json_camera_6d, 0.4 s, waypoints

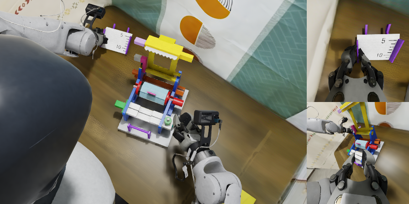R 78 47 915, -36 -71 61, 85 2 53, 20. L -208 -266 1233, 18 -26 95, 95 29 -11, 4. Camera 1105, 0 -33 -94
{"right": {"position": [0.078, 0.047, 0.915], "rotation": [0.392, -0.704, -0.592, 0.847, 0.024, 0.532], "gripper": 0.020}, "left": {"position": [-0.208, -0.266, 1.233], "rotation": [0.248, -0.920, -0.303, 0.951, 0.291, -0.105], "gripper": 0.004}}

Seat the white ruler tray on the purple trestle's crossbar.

{"right": {"position": [-0.019, -0.013, 0.934], "rotation": [0.391, -0.702, -0.595, 0.845, 0.017, 0.535], "gripper": 0.020}, "left": {"position": [-0.208, -0.235, 1.147], "rotation": [0.171, -0.935, -0.311, 0.938, 0.251, -0.239], "gripper": 0.000}}
